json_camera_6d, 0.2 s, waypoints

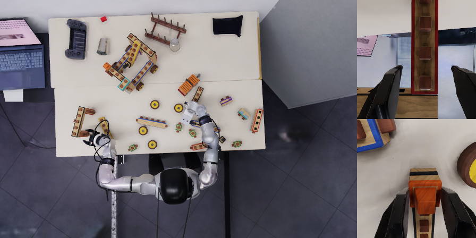R 68 -52 1472, -1 6 100, -90 -44 2, 31. L -496 89 1400, -84 -19 51, -24 97 -4, 51. Camera 1505, 0 -5 -100
{"right": {"position": [0.068, -0.052, 1.472], "rotation": [-0.444, 0.894, -0.059, -0.896, -0.444, 0.018], "gripper": 0.031}, "left": {"position": [-0.496, 0.089, 1.400], "rotation": [0.488, 0.154, 0.859, -0.242, 0.970, -0.036], "gripper": 0.051}}

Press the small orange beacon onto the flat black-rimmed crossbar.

{"right": {"position": [0.070, -0.047, 1.482], "rotation": [-0.444, 0.893, -0.068, -0.896, -0.443, 0.031], "gripper": 0.000}, "left": {"position": [-0.496, 0.089, 1.401], "rotation": [0.488, 0.156, 0.859, -0.241, 0.970, -0.039], "gripper": 0.051}}
